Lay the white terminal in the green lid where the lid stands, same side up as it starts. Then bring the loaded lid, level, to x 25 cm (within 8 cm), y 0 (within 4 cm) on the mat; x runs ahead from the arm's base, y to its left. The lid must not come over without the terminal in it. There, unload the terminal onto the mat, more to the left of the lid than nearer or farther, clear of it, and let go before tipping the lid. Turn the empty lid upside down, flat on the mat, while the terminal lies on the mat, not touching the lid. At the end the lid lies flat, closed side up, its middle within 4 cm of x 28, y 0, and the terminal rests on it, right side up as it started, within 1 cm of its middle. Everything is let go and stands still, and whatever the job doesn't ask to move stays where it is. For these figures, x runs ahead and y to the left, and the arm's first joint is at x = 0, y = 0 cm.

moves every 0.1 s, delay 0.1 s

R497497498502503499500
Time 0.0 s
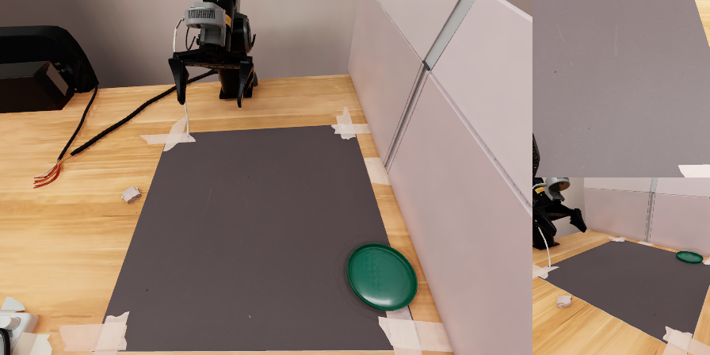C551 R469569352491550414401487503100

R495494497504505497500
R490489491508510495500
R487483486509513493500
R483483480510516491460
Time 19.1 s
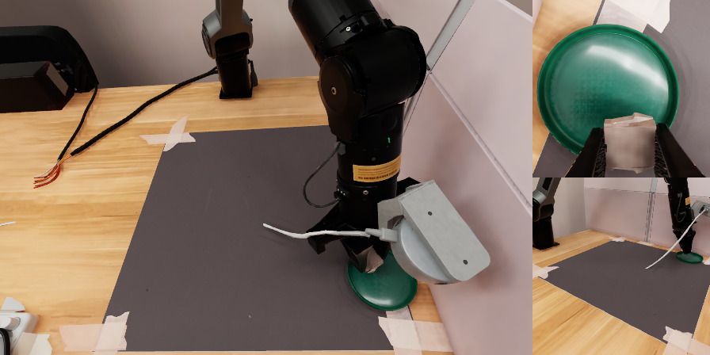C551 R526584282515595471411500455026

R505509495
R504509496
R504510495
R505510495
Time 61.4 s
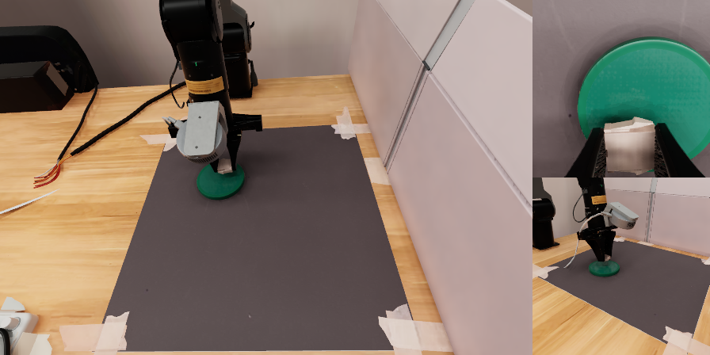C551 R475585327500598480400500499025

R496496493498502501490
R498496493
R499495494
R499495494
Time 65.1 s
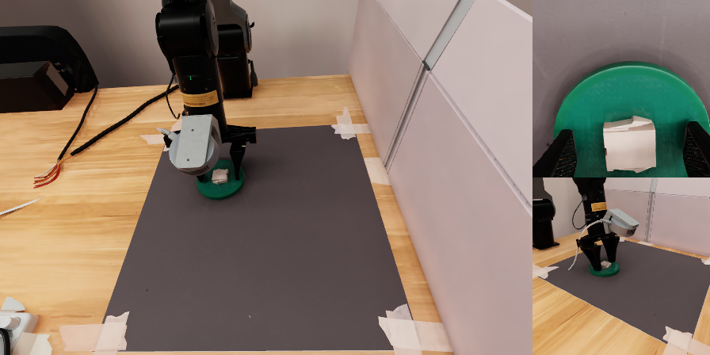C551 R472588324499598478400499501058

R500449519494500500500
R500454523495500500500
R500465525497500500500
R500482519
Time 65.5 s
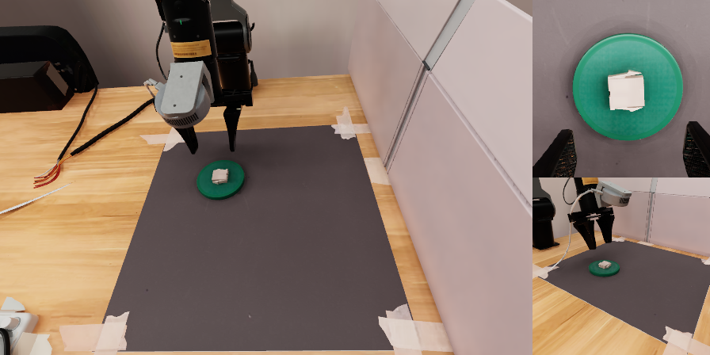C551 R472573329499596471400499501058

R500492511
R500498505
R500499503
R500499503
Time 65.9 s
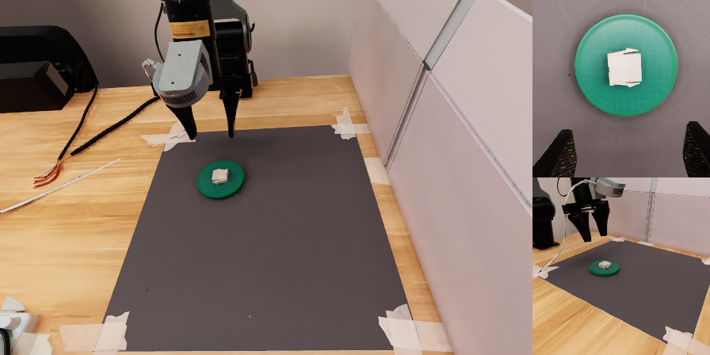C551 R472571332499596471400499501058

R500498503
R500499502
hold
hold
hold
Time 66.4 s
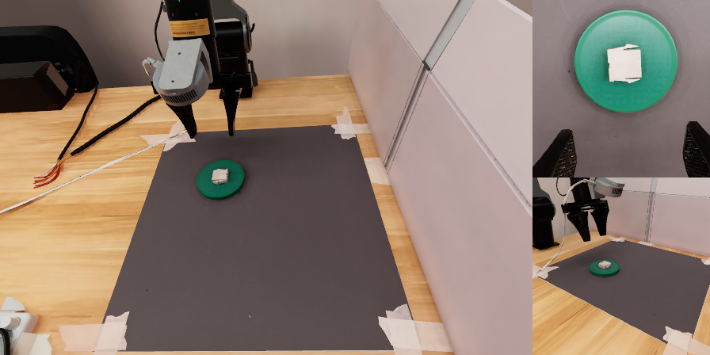C551 R472570332499596471400499501058

hold
hold
hold
hold
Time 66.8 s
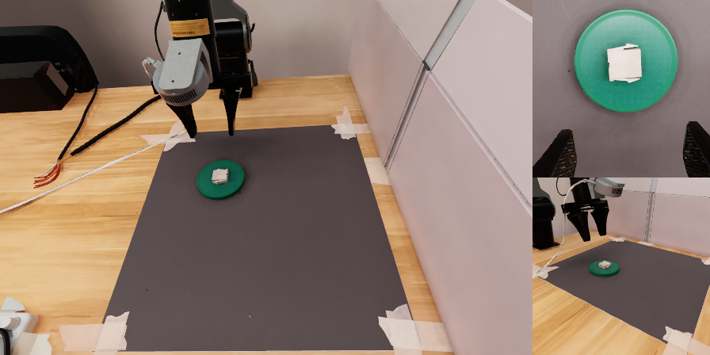C551 R472570332499596471400499501058

hold
hold
hold
hold
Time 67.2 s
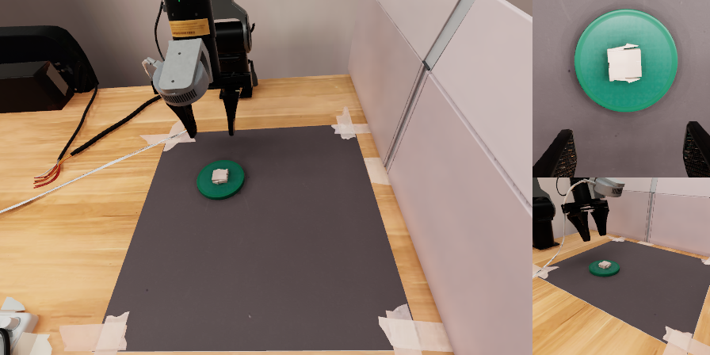C551 R472570332499596471400499501058

hold
hold
hold
hold
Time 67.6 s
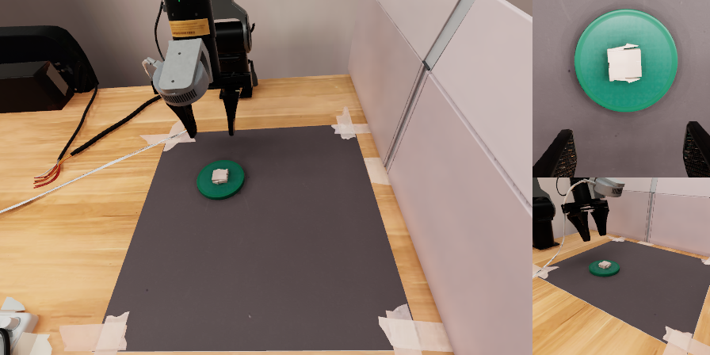C551 R472570332499596471400499501058

done
